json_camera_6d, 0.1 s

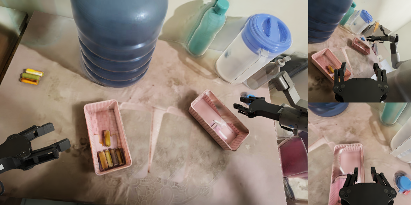R 303 2 709, -60 -24 76, 73 -55 40, 34. L -187 63 380, 72 -33 61, 69 29 -66, 72. Camera 706, 21 -40 -89
{"right": {"position": [0.303, 0.002, 0.709], "rotation": [-0.321, -0.798, -0.510, 0.730, -0.552, 0.403], "gripper": 0.034}, "left": {"position": [-0.187, 0.063, 0.380], "rotation": [-0.041, -0.899, -0.436, 0.693, 0.288, -0.660], "gripper": 0.072}}

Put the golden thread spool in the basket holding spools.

{"right": {"position": [0.304, 0.002, 0.708], "rotation": [-0.323, -0.797, -0.511, 0.728, -0.554, 0.404], "gripper": 0.035}, "left": {"position": [-0.191, 0.060, 0.386], "rotation": [-0.041, -0.898, -0.438, 0.702, 0.286, -0.652], "gripper": 0.072}}
